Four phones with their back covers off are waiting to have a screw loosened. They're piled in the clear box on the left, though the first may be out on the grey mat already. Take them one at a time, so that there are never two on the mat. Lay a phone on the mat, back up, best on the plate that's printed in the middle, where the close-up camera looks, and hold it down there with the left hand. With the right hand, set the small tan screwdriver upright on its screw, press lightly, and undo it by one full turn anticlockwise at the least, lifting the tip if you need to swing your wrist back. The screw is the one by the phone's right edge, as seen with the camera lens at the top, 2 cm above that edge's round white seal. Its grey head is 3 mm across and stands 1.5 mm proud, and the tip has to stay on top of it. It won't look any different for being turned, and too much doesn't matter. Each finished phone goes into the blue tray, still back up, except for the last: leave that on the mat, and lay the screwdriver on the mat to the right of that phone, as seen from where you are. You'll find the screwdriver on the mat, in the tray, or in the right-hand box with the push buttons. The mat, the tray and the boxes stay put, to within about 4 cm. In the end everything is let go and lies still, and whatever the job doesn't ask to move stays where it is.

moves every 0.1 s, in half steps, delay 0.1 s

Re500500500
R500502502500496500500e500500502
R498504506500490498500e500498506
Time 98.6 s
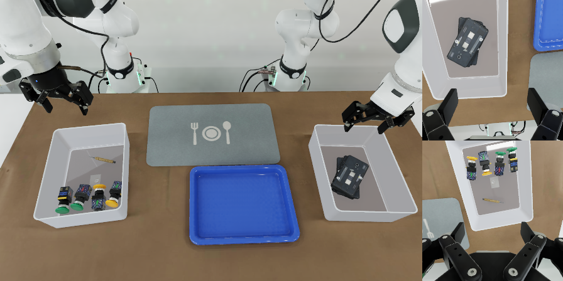C554 R413637367495600503400495504087e404577484 L607646361499600510400498507088e604584475

R497508510502484498500e499498510
R495512516502476496500e499496514
R495514520502470494500e497494520
R492516525503464492500e496494526
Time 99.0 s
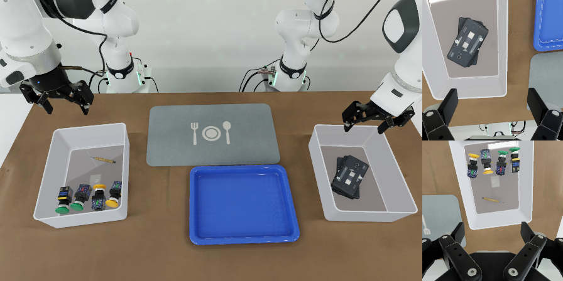C554 R412639368495600504400495496087e403577484 L607646361499600510400498507088e604584475

R492518531503460490500e495492534
R491518537501456488500e495490542
R493520542501452486500e494488548
R493522546499450486500e494488554
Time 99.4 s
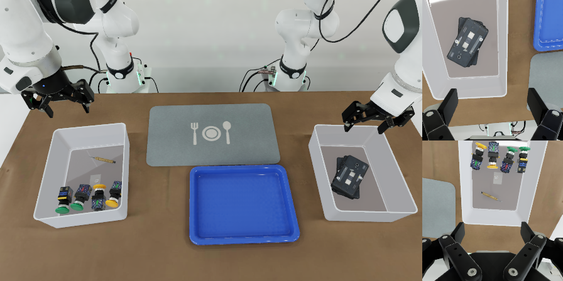C554 R411643371496600507404498473087e403577485 L607646361499600510400498507088e604584475

R494524550499446484500e494488558
R494526552499444482500e494488560
R496528556499440482500e493490562
R496528556497438482500e495490564
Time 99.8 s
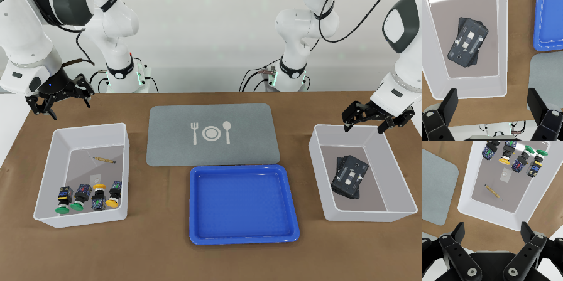C554 R409647376499600509416505447087e403576490 L607646361499600510400498507088e604584475

R496530558495438480500e495490564
R496532560495436480500e495492566
R493532562496436478500e495492566
R495534562494436477500e495494566
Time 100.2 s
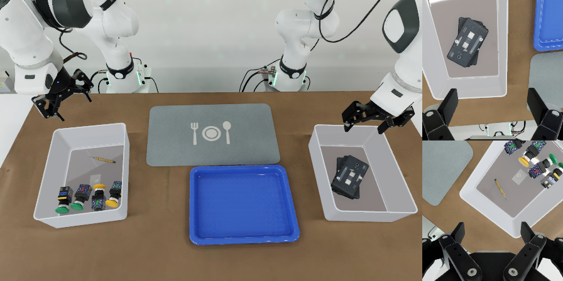C554 R408652383504599511438511422087e402575495 L607646361499600510400498507088e604584475

R495534562492436477500e495496566
R497534562492436477500e495496566
R497534562490438477500e495498566
R500532560490440477500e497498566
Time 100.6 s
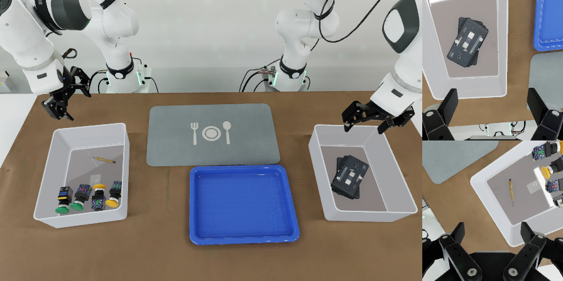C554 R407658390509599513469515406087e401574501 L607646361499600510400498507088e604584475

R500532558488440479500e497500564
R502530558488442479500e497500564
R502530556488446479500e497502562
R502528554488448479500e498502560
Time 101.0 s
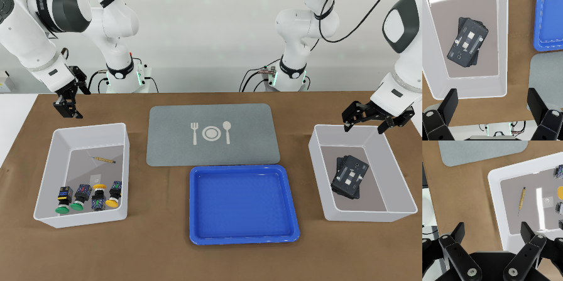C554 R407663397513598514500514401087e401574506 L607646361499600510400498507088e604584475

R502526552488452479500e498504558
R502524548485456481500e500504556
R503522544485460481500e500504554
R505520540485464483500e500504552
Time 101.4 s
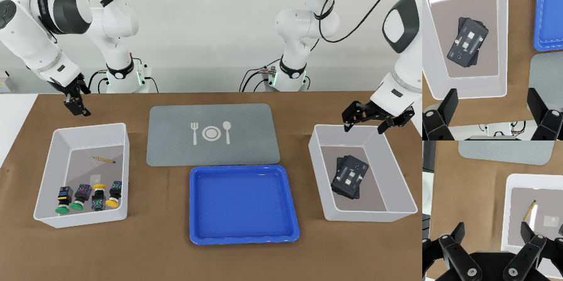C554 R407668403517597515526510404087e400574510 L607646361499600510400498507088e604584475

R503516538487468485500e500506548
R504512532487472485500e499506544
R504508528489478487500e499504540
R504506522489484487500e499504536
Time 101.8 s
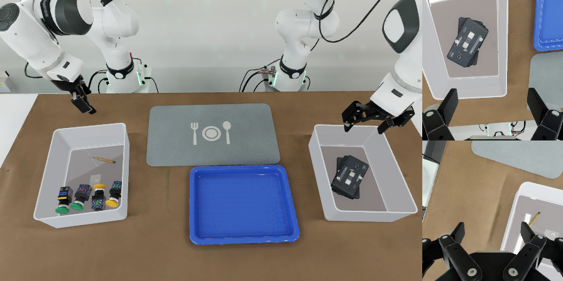C554 R407671407519597515541506409087e400575514 L607646361499600510400498507087e604584475

R505502516491490489500e502504532
R505498512493494491500e502504528
R503496508492498493500
R504494506492500493500
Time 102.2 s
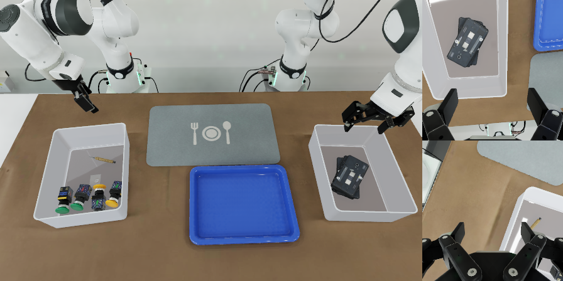C554 R407672409520597515545504411087e400575515 L607646361499600510400498507087e604584475

R504494506492500493500
R504494506492500493500
R501494508494502496500
R499494508
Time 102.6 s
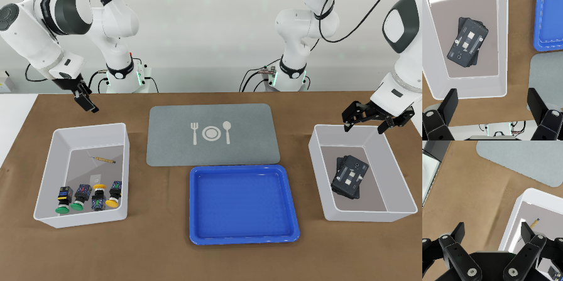C554 R407672409523597513546501411087e400575516 L607646361499600510400498507087e604584475

R500496504
hold
hold
R500504496
